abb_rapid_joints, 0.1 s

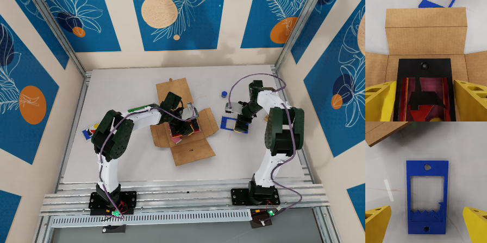R joints -3 107 74 -53 -20 -79, 356 -272 53, 8 33 -94, 97 -25 0, 92. L joints -36 115 74 -16 24 32, 346 -33 50, 16 -62 -77, -97 -25 1, 71. Camera -170 -9 956, 50 1 -86, -2 -100 -2
T_ROB_R: MoveAbsJ [-3.0,107.3,74.2,-52.6,-19.5,-78.6], vmax, fine, tool0;
T_ROB_R: g_MoveTo 91.5;
T_ROB_L: MoveAbsJ [-36.3,115.1,74.1,-16.1,23.9,31.8], vmax, fine, tool0;
T_ROB_L: g_MoveTo 71.2;

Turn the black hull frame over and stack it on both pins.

T_ROB_R: g_MoveTo 91.2;
T_ROB_L: MoveAbsJ [-36.3,115.9,73.5,-14.7,23.8,31.8], vmax, fine, tool0;
T_ROB_L: g_MoveTo 60.5;
